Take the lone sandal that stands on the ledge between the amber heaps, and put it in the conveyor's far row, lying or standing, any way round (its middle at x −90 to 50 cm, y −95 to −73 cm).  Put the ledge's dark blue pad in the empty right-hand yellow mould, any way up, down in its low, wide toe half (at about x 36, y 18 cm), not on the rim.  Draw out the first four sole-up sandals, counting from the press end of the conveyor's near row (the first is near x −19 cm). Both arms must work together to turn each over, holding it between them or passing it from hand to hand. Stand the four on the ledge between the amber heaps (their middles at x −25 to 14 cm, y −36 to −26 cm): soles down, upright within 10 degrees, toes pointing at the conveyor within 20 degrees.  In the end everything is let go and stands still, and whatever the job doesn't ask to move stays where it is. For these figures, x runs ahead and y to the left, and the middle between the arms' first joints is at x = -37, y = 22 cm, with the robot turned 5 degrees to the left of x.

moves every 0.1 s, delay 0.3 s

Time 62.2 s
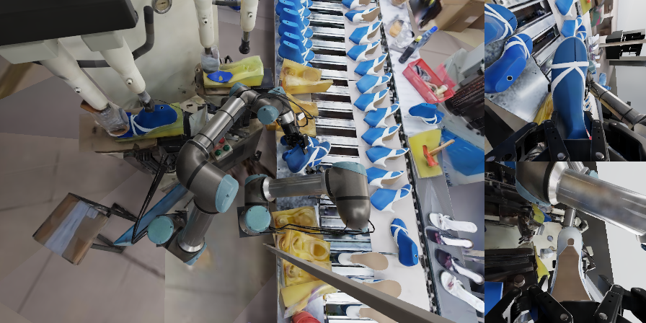C574 R600768324434445551544416467087 L584755335548557433546419463051

R558537428463503477500 L511521484518517506490
R558534424459504476500 L512523483519518506490
R558532420457505475500 L513524483520518507490
R558530417455507476500 L513525483520519507490
R558529415454508476500 L513525483520519508490
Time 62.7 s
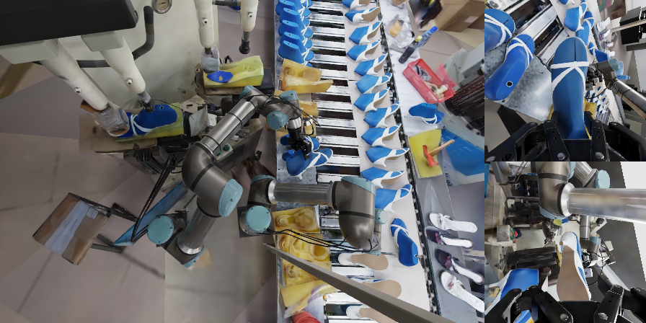C574 R617780306427472562528405490087 L587761331535570437542429444051

R558527413454510477500 L513526483520519508490
R558526411454511477500 L514526484520520508490
R559524410454513478500 L514526484520520509490
R560523408454514478500 L514527485520519509490
R561521408454515478500 L514527486520519510490
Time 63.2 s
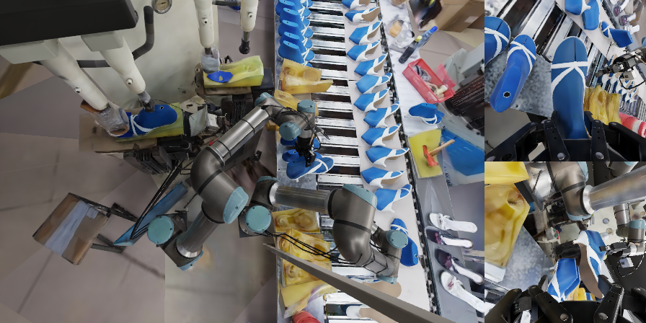C574 R633789281430521568506406534087 L590768326517584448534445423051

R561519407454516478500 L514528488520518510490
R561518408454517477500 L514529490520517510490
R561516408455518477500 L513529492520517510490
R560515411456519477500 L512529494519515510490
R559514413457520477500 L512529496519514509490
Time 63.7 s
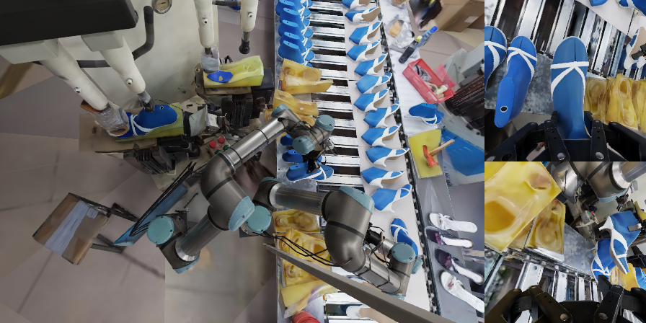C574 R650797254448565556495433574087 L594777321500594465521465409051

R555515418460520477500 L511529500518512509490
R551515423462520477500 L510530503517511509490
R542518434468518479500 L508530508515508508490
R535521443473517481500 L507530512514505507490
R523529460481512487500 L505530510510503504490
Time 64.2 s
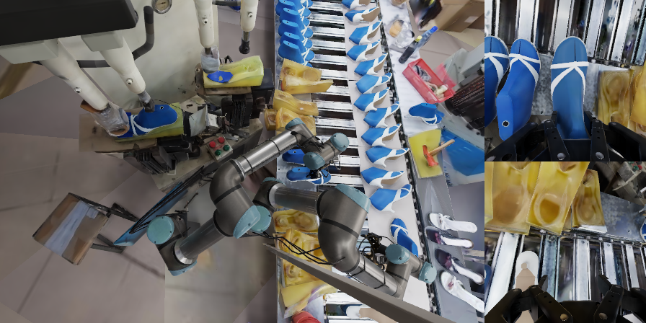C574 R667802228475593526501473596087 L598786319486598485508486401051

R514536474488508491500 L503531508507501502490
R506532486493505495500 L502523505504501501490
R502525493497502498500 L500517502
R500515496 L500510501
R500509498 L499506500
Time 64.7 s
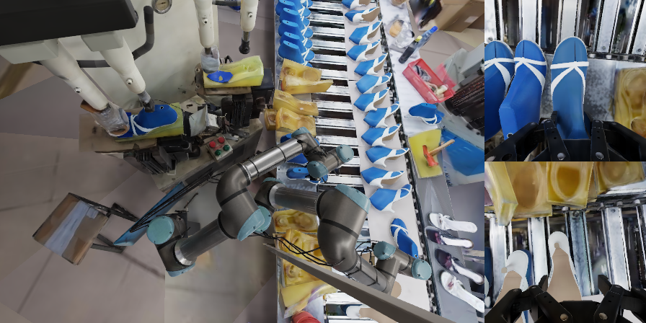C574 R677809213493600503513498599087 L600794322480598498503499400051

R500506499 L499503500
R500504499 L499502500
R500503499
hold
hold
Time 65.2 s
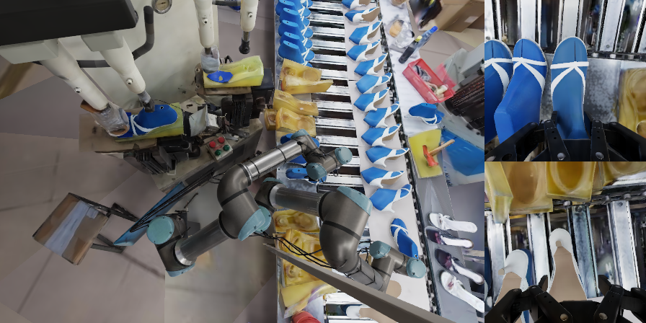C574 R677813212495600501514500599087 L600798322479598499502500400051

hold
L500498500
L501498500
L500498500
L500498500
L501498500
R497522493500495500500 L501512500
R495544486501489500500 L501526501
R494556486501490500500 L501532501
R494562489501492500500 L499538500
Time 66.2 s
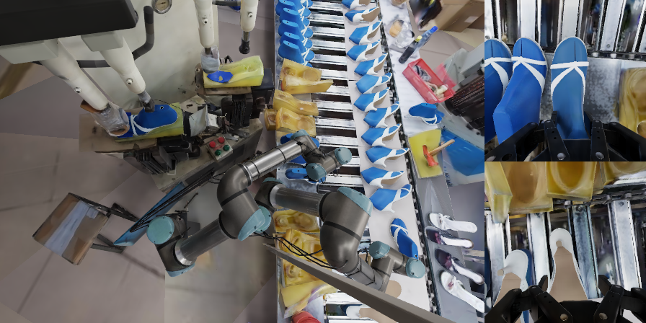C574 R677814211494600501514500599087 L600798322479598499503500400051

R495553494500495500500 L499533500
R497544497 L499526500
R498531499 L499519500500500501536
R499521500 L499513500500500501536
R499513500500500500460 L499508500500500501536
